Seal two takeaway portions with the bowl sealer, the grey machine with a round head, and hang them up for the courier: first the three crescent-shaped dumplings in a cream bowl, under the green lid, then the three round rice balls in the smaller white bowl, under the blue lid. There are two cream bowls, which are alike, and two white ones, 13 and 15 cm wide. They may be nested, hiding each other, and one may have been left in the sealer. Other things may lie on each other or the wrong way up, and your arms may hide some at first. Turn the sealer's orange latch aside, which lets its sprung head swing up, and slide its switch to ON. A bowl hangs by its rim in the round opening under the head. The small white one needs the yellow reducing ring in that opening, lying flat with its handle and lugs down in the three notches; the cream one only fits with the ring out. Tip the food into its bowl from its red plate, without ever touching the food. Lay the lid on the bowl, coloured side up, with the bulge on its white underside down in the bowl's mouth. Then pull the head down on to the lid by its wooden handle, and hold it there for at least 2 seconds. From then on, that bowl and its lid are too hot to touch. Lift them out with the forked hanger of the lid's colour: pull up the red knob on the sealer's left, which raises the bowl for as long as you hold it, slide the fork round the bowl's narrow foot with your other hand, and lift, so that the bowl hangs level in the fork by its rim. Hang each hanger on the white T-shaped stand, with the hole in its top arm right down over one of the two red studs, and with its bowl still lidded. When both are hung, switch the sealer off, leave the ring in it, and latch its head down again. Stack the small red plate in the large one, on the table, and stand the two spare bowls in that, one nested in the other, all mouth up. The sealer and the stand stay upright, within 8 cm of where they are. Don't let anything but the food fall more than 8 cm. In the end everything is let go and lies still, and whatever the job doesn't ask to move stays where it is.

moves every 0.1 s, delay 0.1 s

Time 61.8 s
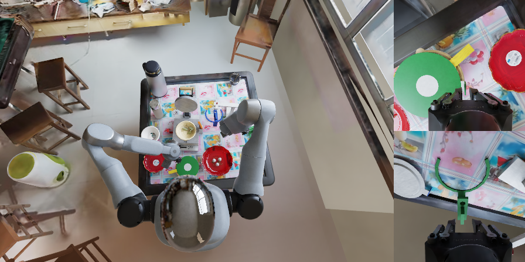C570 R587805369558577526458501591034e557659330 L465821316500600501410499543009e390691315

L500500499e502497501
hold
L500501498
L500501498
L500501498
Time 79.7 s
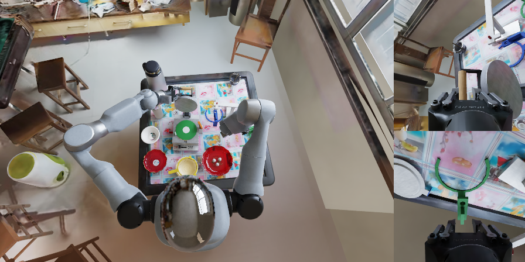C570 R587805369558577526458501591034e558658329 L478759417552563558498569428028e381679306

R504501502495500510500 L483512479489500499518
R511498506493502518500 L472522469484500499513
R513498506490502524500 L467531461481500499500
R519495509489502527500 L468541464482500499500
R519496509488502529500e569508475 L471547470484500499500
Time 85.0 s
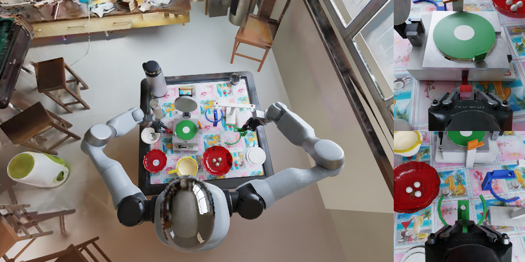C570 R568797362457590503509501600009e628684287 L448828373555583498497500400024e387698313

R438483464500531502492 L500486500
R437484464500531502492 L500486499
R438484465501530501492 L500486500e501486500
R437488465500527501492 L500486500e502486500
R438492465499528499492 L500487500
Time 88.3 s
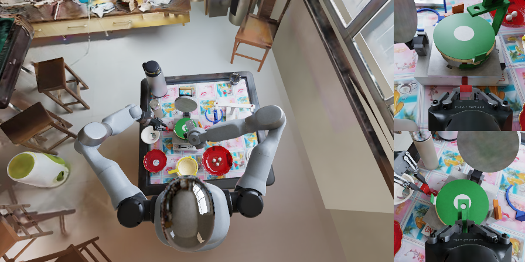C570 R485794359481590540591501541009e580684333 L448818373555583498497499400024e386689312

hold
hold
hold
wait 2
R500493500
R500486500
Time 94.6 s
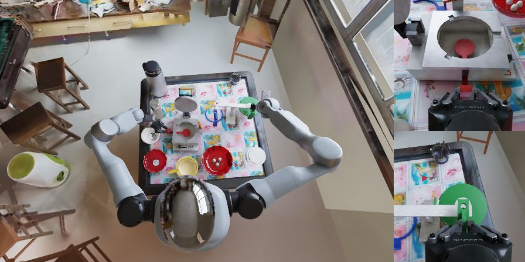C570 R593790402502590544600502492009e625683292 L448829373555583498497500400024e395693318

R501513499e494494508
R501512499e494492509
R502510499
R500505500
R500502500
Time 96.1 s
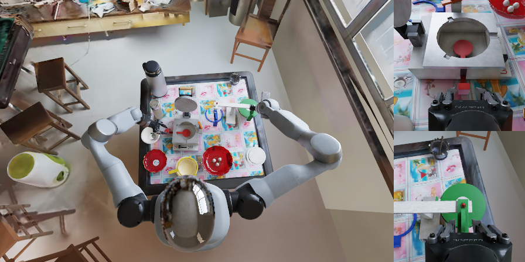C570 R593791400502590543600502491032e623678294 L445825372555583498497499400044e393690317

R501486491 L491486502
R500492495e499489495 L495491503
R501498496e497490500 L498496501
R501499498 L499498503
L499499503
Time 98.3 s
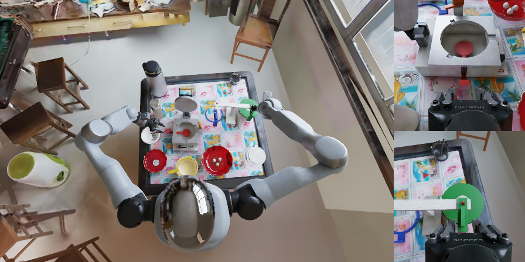C570 R593785397502591542600502491032e624674290 L442819371554584500499500400043e389684313

L512496438498494504500
L514495430497494504500
L516495427497494504500e475482470
L515494429497494504500e475488469
L517494429497494504500
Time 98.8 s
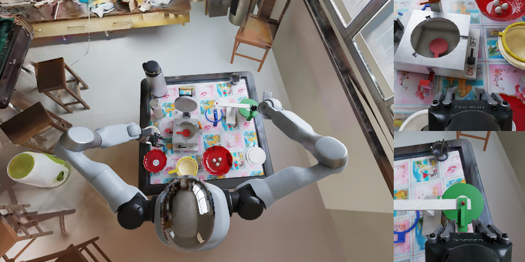C570 R593785397502591542600502491032e624674290 L445818344546589505512500401041e380672301

L517493431498494504500
L516493430497494504500
L515494430497494504500e481504476
L514493432498494504500e480510477
L513494443497496502500
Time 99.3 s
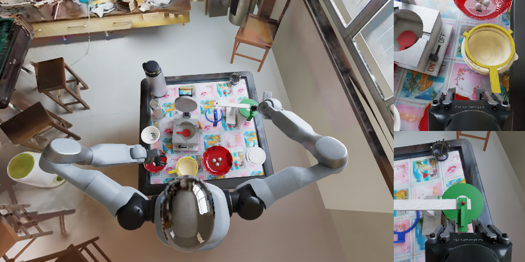C570 R593785397502591542600502491032e624674290 L450816314537593509524500403041e371670290

L512494455497497502500
L506497475
L505498481
L501500492
L500500496
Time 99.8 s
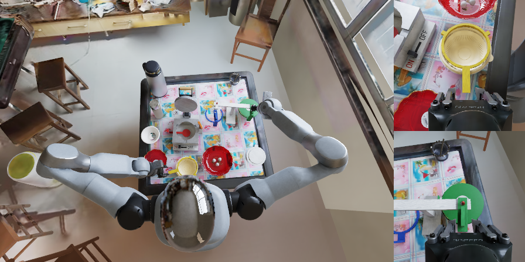C570 R593785397502591542600502491032e624674290 L454814299534594509528499404041e368673287

L500500497
L500500497
L500500498
L500500498
L500500498
L500500498
L500500497
L500500498
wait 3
L503510499
L506520500500500501500
L506523502
L506521503501500501500
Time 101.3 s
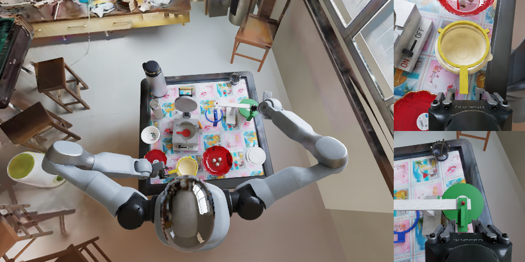C570 R593785397502591542600502491032e624674290 L455819298533594508528498404041e370677291

L504516503
L504511502
L502505503e506502508
L500501502e505498505
hold
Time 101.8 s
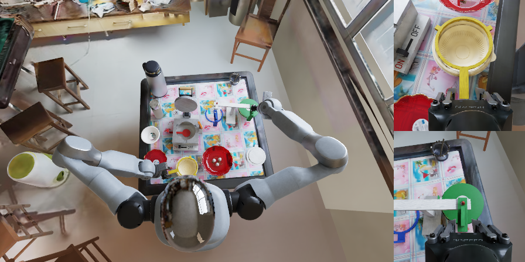C570 R593785397502591542600502491032e624674290 L457825298533594509528499404041e373682297

hold
hold
hold
L500500501500500500460
L500501501500500500460
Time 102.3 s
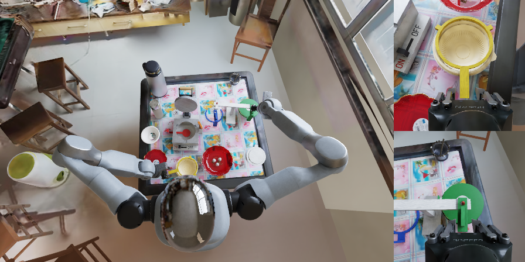C570 R593785397502591542600502491032e624674290 L457825298532594509528499404036e373682298

L500501501500500500470
L500500501500500500482
L500500500500500500482
L500500500500500500482
L502489503500497500490
L503478507500495500490
L514478523500483499490
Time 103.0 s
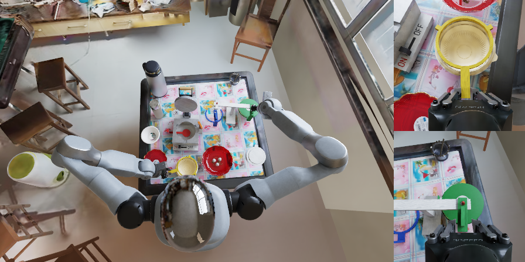C570 R593785397502591542600502491032e624674290 L457822299532594510531499405019e373682298

L521485537500471499490
L525492545501467499490
L525496547501466499490
L526500548501465500490
L525503549501464500490
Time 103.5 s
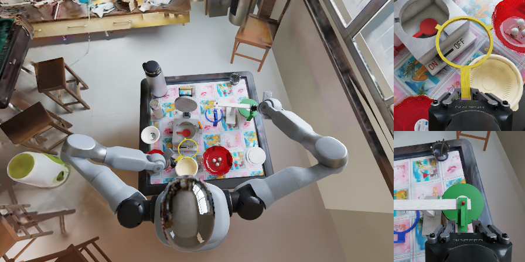C570 R593785397502591542600502491032e624674290 L466817319522594525577499436019e377688303

L524505548501465500490
L522505548501465500490
L519502540501473500490e539507527
L515500532501479500490e534498521
L507499522502487500490
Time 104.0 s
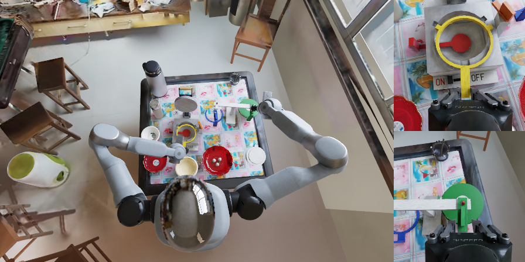C570 R593785397502591542600502491032e624674290 L476819338505594532599499488019e394698318

L504499513501493500490
L501501503
L502500502e505496502
Le503496502
hold
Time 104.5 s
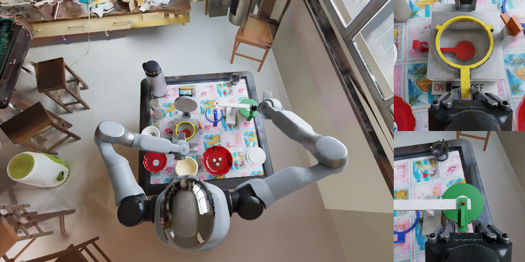C570 R593785397502591542600502491032e624674290 L477818343501594534600500497019e399697321

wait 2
L501501501
L501503501500501500490
L501505501
L500505499500502499490
L500504498e503495502
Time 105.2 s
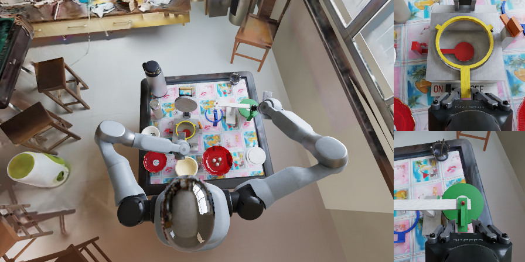C570 R593785397502591542600502491032e624674290 L478819344502594534600499496019e400697321

L499502498e504494502
L501502500
L501504499
L500506499
L500507499
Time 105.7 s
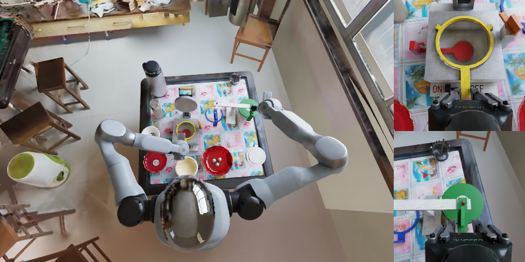C570 R593785397502591542600502491032e624674290 L478821343503594534600499495019e401695322

L500505499e506499503
L500502499e505497502
hold
hold
hold
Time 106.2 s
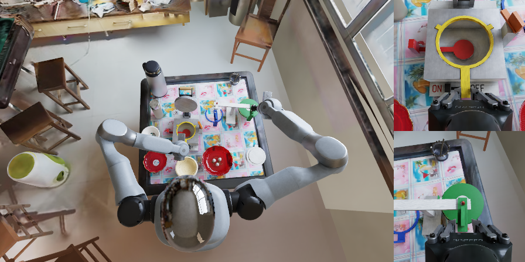C570 R593785397502591542600502491032e624674290 L478822343503594534600499495019e402695322

L500500500500500500517
L500500500500500500517
L500500499500500500514
L500499499500500500505
L500490496
L500481492
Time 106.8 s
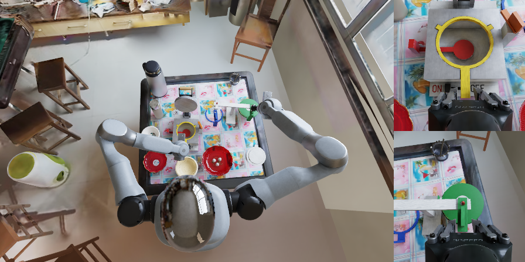C570 R593785397502591542600502491032e624674290 L477822343503594534600499495034e402695322

L500476491
L500477491
L500484494
L501490496
L500496497
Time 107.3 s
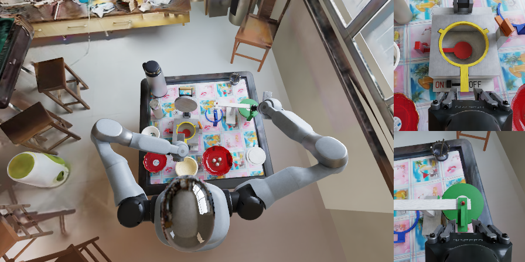C570 R593785397502591542600502491032e624674290 L477812340503594534600499495034e399689321

L500498499e496505499
Le497506499
L500501498
hold
hold
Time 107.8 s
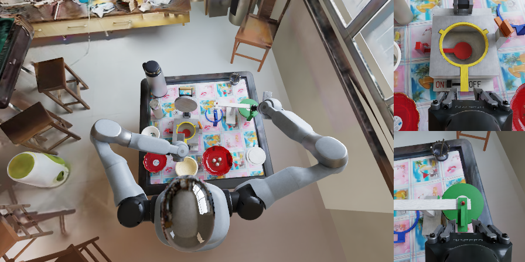C570 R593785397502591542600502491032e624674290 L477812340503594534600499496034e397689319

L486502503500503502496
L473503507501506504500
L454505513502509506500
L445506516503512507500
L437507517503512508500
L439508516503512508500
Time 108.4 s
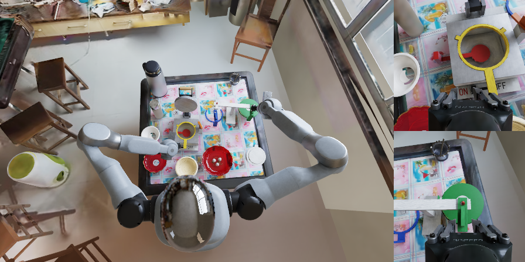C570 R593785397502591542600502491032e624674290 L459814346500593538598508480031e388685312

L439512517502512508500e469496472
L439515518502511507500e472501473
L450515515502508506500
L461513511502506505500
L478508507501503503500
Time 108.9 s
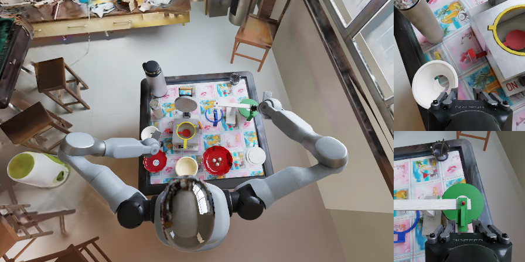C570 R593785397502591542600502491032e624674290 L432820354498591542590520461031e376683301

L485505504
L495501502
L497501501
hold
hold
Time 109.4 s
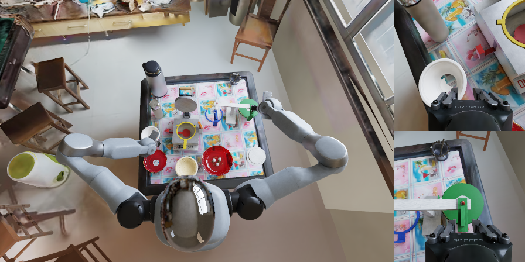C570 R593785397502591542600502491032e624674290 L427821355497590542589522460031e375683300

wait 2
L499509505500501500500
L500518510
L499522511
L499520512
L499514509
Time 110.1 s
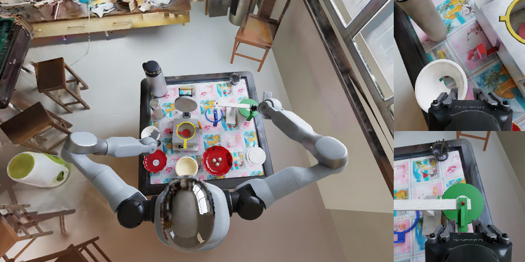C570 R593785397502591542600502491032e624674290 L427828358497591542588522459031e377686303

L499509507
L500504503
L501502501
hold
hold
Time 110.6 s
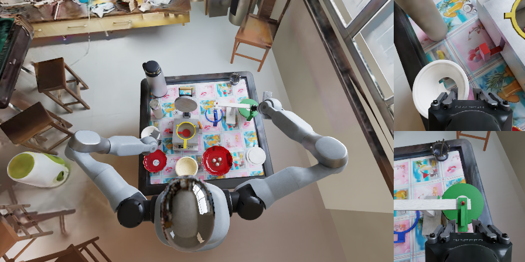C570 R593785397502591542600502491032e624674290 L427831360497591542588522459031e379689305

L501500501500500500469
L500500501500500500469
L500500500500500500479
L500500500500500500492
L500500500500500500492
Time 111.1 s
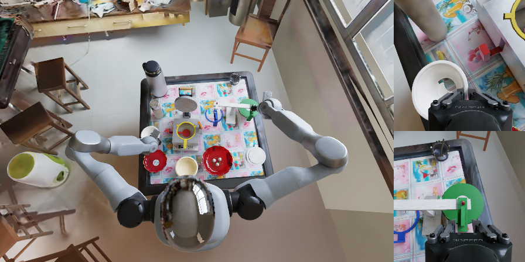C570 R593785397502591542600502491032e624674290 L427831361497590542588522459009e379688305

L500500500500500500492
L501486500
L503471499500501500492
L522458499501507500492
L539454497500512499492
L554457496500517499492
L559461497501519499492
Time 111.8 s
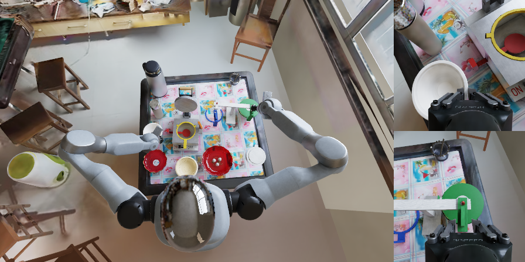C570 R593785397502591542600502491032e624674290 L437815361502590543583522449009e379679303

L564475494500521500492
L567485496500523500492
L568494496500524500492
L566499497500524500492
L553507498500519500492
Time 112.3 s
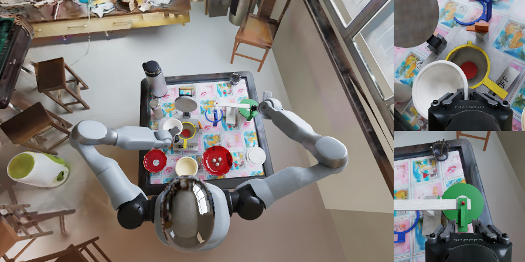C570 R593785397502591542600502491032e624674290 L470805359519590539557522421009e393672312

L541512500500514500492
L523511500500508500492e527498513
L513505501500504500492e521493508
L502502502
L500500502
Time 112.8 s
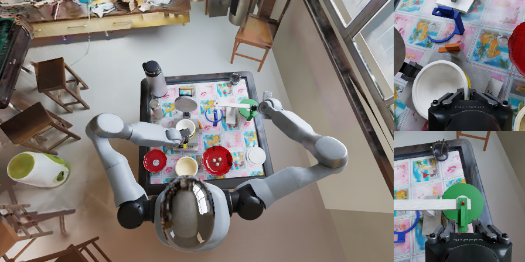C570 R593785397502591542600502491032e624674290 L486809358525590534541522412009e406672320

hold
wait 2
L500509501
L500519501
L499524499
L499522500
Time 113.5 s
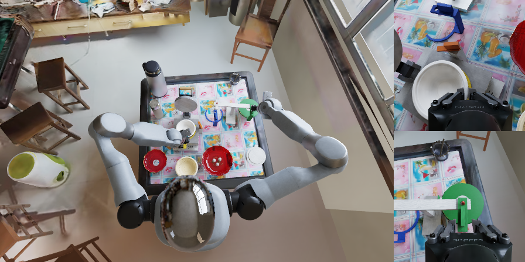C570 R593785397502591542600502491032e624674290 L486814359526590534541522412009e407675321

L500515501
L500510501
L500505501
L500503500
hold
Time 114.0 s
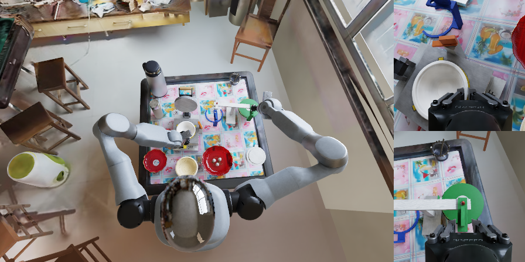C570 R593785397502591542600502491032e624674290 L486819359525590534541522412009e409679323

hold
L500500500500500500514
L500500500500500500514
L500499500500500500511
hold
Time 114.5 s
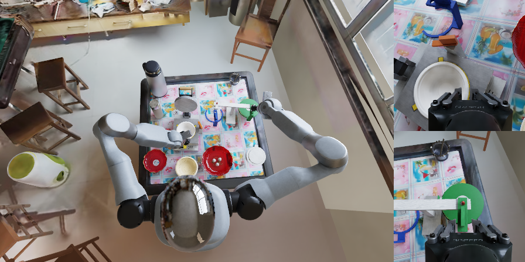C570 R593785397502591542600502491032e624674290 L486819359525590534541522412019e409679323

L497490496
L494481493
L493477491
L494478490
L496485492
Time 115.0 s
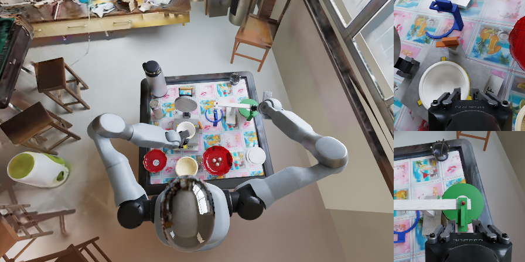C570 R593785397502591542600502491032e624674290 L484813357525590534541522412021e406674320

L498491494
L499496496
L500497499
L500499499
hold
